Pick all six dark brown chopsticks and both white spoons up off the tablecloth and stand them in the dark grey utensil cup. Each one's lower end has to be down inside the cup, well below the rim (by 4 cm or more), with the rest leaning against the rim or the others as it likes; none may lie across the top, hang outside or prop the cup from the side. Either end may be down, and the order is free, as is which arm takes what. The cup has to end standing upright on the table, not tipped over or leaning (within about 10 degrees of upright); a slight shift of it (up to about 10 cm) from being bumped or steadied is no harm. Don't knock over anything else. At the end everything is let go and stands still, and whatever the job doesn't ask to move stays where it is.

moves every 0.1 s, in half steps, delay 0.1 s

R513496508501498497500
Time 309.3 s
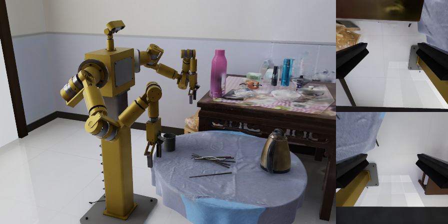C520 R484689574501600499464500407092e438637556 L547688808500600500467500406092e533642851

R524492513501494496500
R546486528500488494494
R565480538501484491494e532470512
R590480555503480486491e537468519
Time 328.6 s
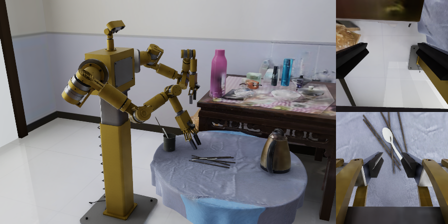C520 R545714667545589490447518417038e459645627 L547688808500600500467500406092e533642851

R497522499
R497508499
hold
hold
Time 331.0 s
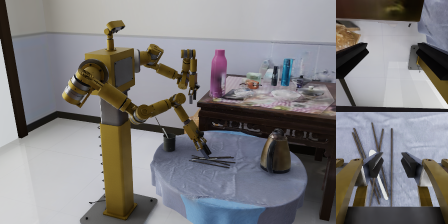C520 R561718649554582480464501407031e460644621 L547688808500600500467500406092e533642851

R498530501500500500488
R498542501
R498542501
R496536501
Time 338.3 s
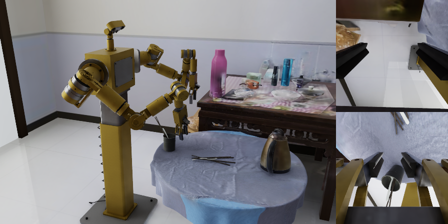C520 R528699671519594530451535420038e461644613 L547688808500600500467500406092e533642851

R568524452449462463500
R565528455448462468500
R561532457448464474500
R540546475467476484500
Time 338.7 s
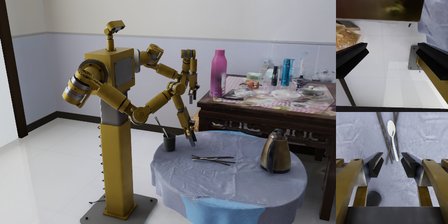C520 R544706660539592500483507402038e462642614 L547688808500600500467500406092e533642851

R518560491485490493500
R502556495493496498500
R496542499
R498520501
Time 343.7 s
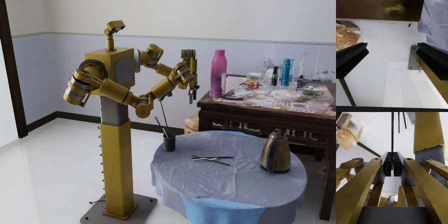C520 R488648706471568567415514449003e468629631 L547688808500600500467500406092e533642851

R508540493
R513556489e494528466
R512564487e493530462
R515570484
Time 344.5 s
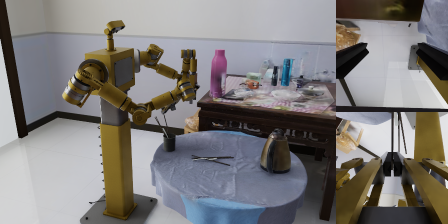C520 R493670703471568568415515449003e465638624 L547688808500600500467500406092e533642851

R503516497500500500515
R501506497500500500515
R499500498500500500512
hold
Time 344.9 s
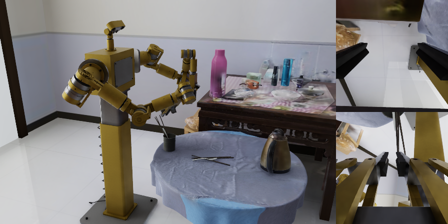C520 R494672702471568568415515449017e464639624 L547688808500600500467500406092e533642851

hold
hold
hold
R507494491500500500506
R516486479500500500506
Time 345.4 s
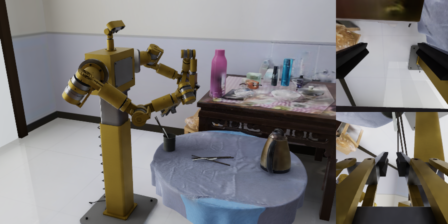C520 R494672702471567568415514449019e465638622 L547688808500600500467500406092e533642851

R534480460498500494514
R549476446498498488511
R572502440490494467511
R589532440483488447506
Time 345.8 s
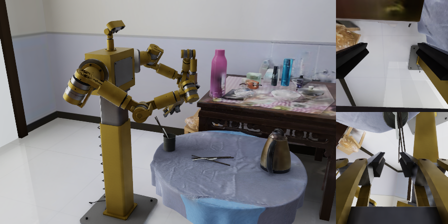C520 R504670692477573565419523446033e467633618 L547688808500600500467500406092e533642851

R590550444476482440505
R588558449473480437500
R587558452468478439500
R584562451464476443500
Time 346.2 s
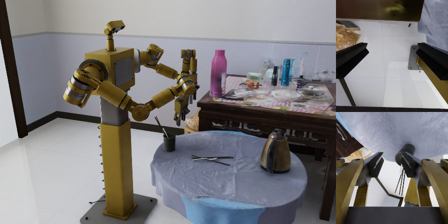C520 R525682680508588547446543428037e467634612 L547688808500600500467500406092e533642851

R583560453461474446500
R582564451456474450500
R583562453451474454500
R579560454450474456500
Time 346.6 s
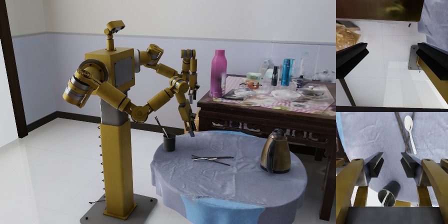C520 R545695669538590521478531408037e464639610 L547688808500600500467500406092e533642851

R574560458450476463500
R567568461452480468500
R537568480470488481500
R509570497487494494500
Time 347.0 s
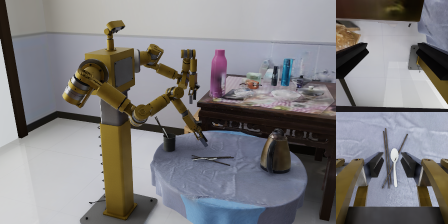C520 R559707661558582500496503400037e461643611 L547688808500600500467500406092e533642851

R502554499
R496540499
R498520501
R498506501
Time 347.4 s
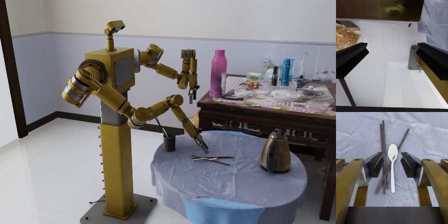C520 R559716661558581499497501400037e459646612 L547688808500600500467500406092e533642851

hold
hold
R494508502500500500490
R490516502500498500490
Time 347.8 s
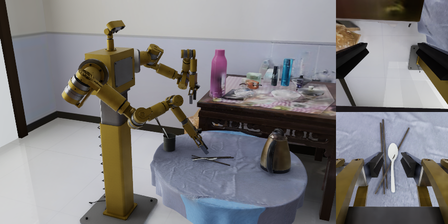C520 R559717661558581499497501400034e458647612 L547688808500600500467500406092e533642851

R487530500500496500494
R487542498
R490542497
R496536499
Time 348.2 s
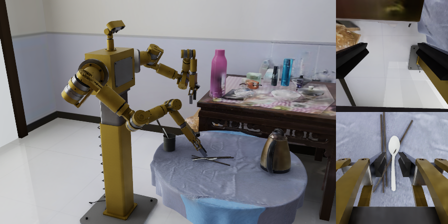C520 R557723662558581501499501400027e456650611 L547688808500600500467500406092e533642851

R497524499
R498518501
R498510501501500502473
R498504501501500502473
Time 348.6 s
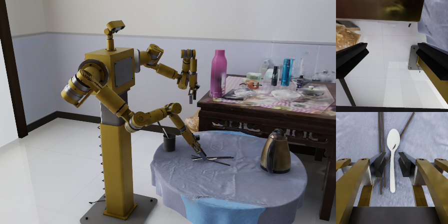C520 R557728661558581500499501400015e455651612 L547688808500600500467500406092e533642851

R502500499500500500486
R500500500500500500492
R500500500500500500492
R500500500500500500492
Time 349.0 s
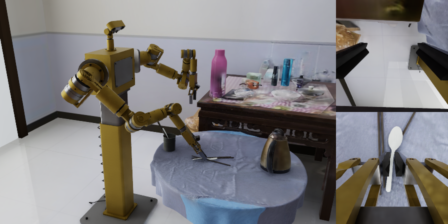C520 R557728661558581500499501400009e456651612 L547688808500600500467500406092e533642851

R500484500
R500470500
R498444501502500499492
R495420504504502501492
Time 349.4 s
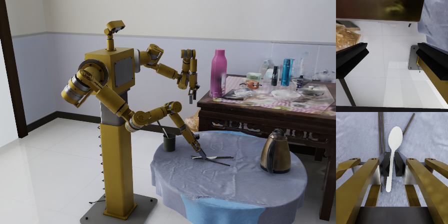C520 R556722661557582500499501400009e457650610 L547688808500600500467500406092e533642851

R478408521525510506492
R457404539546518511492
R442412540554526519492
R433420543558528526492
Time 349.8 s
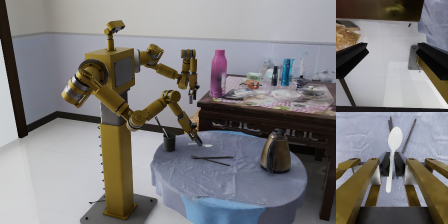C520 R546703669550585518484530406009e458648605 L547688808500600500467500406092e533642851

R430428548558528532492
R432438546557528535492
R431446550554528538492
R428458549552528543492
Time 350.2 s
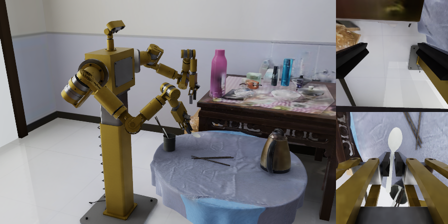C520 R530689681534582547454558433009e456651604 L547688808500600500467500406092e533642851

R428468554549524548492
R425480552546522551492e476536534
R427490552543522555492e474540539
R426498554540520558492
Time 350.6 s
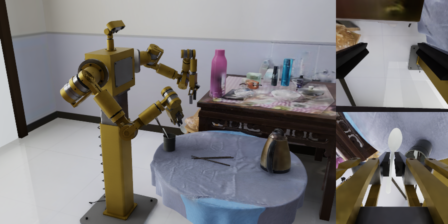C520 R514683692515570570422552465009e451657608 L547688808500600500467500406092e533642851

R434502547532514552492
R445504541527510546492
R463502528518506532492
R474502518509502520492
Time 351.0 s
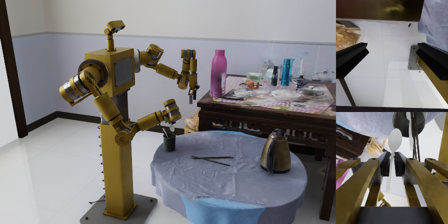C520 R502684700500558582406528480009e447663613 L547688808500600500467500406092e533642851

R488500509505502509492
R497500503
hold
hold
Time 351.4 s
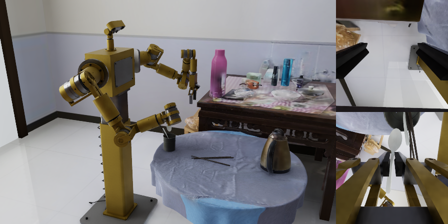C520 R501683702498556583405525481009e445664614 L547688808500600500467500406092e533642851

hold
R502514499
R503528497
R504552494
R508568493
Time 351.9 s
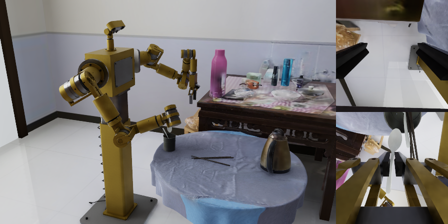C520 R502688702499555584405526481009e444665614 L547688808500600500467500406092e533642851

R508574493
R505574492
R504554494
R502536495
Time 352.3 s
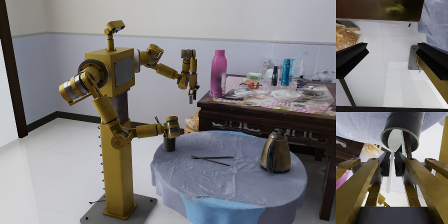C520 R504702700498555584405525482009e442667614 L547688808500600500467500406092e533642851

R501518497499500503515
R498508501499500503515
R500502500500500500513
hold
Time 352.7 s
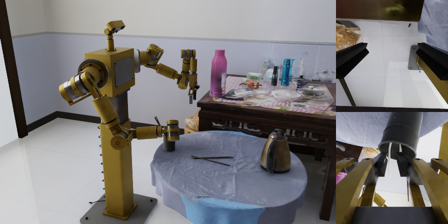C520 R504705700498555583405524481022e441667613 L547688808500600500467500406092e533642851

hold
hold
hold
hold
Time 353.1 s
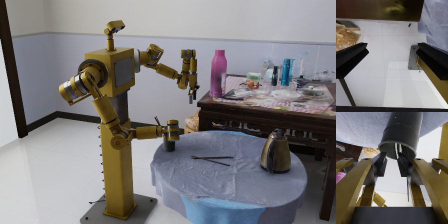C520 R504705700498555583405524481022e442667613 L547688808500600500467500406092e533642851

R504494488
R509488478
R522482456498500494511
R531476440495500491511
R553484436481498471511
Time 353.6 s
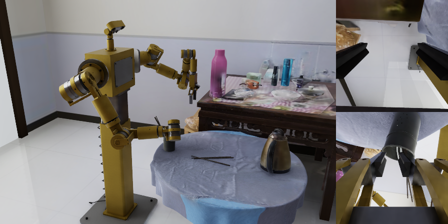C520 R507702692499557582405526481031e444665609 L547688808500600500467500406092e533642851

R572494440468494452505
R573502450462492448505
R572506459457490445500
R569506462454486449500
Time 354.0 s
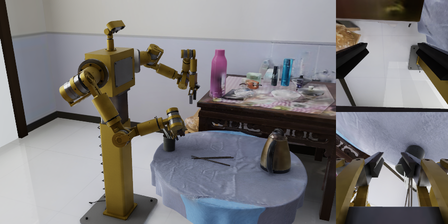C520 R523703681520574564423552464037e447662604 L547688808500600500467500406092e533642851

R569504462451484452500
R572504463448484455500
R571504466447482460500
R569502469445480465500
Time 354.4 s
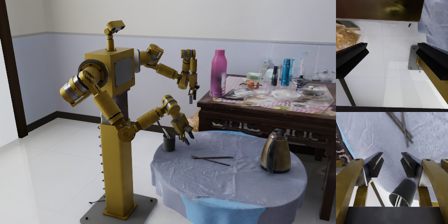C520 R539705671541584536448554434037e450657605 L547688808500600500467500406092e533642851

R569500469442480468500
R570500470439480471500
R570500470438482476500
R564506477442484481500
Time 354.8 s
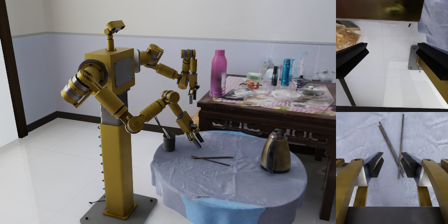C520 R554707662557582503468526409037e456651612 L547688808500600500467500406092e533642851

R560512478444484486500
R533534492466490493500
R514550503486496497500
R501548504
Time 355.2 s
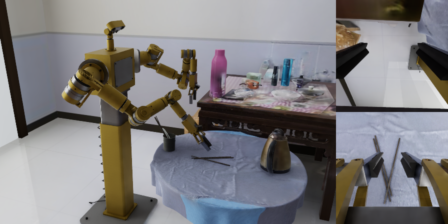C520 R564713659564576485476501403037e459646622 L547688808500600500467500406092e533642851

R496536501
R498520501
R498508501
hold
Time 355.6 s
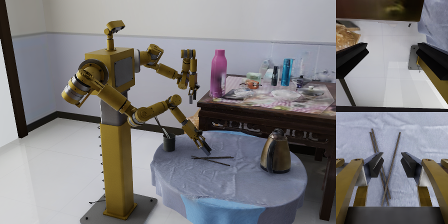C520 R563717659563576485476501403037e458648623 L547688808500600500467500406092e533642851

hold
hold
R500508500500500500486
R500518500500500500486
R497534499501500502491
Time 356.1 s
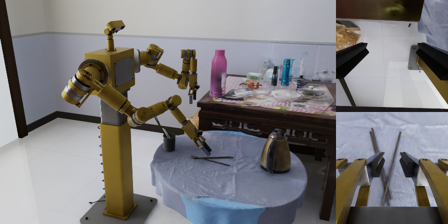C520 R563719659563576485476501403023e457648623 L547688808500600500467500406092e533642851

R497544499
R497542499
R496536501
R496526501
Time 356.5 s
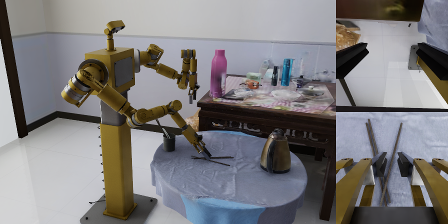C520 R563727659563576485476501403023e456650625 L547688808500600500467500406092e533642851

R498518501
R500508500500500500477
R498502501500500500477
R500500500500500500489
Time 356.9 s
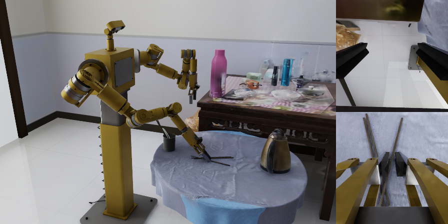C520 R563729658563576485476500403005e456650625 L547688808500600500467500406092e533642851

hold
hold
hold
R500486500
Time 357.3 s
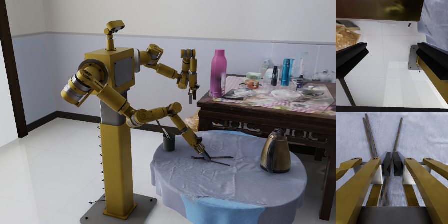C520 R563729658563576485476500403005e456650625 L547688808500600500467500406092e533642851

R500470500
R499440503
R495418504504500501496
R473406520517502507496
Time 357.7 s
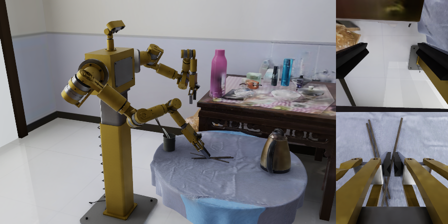C520 R561719660562577486476502403005e457648623 L547688808500600500467500406092e533642851

R451404530526506514496
R442404540532508518496
R433406543535508521496
R430408547536510523496
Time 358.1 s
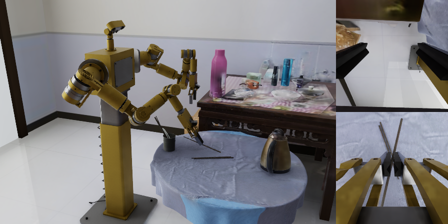C520 R547700669549587503470520407005e461644619 L547688808500600500467500406092e533642851

R428414549537510525496
R422418556536510529496
R418424555537512531496
R414432561536512536496
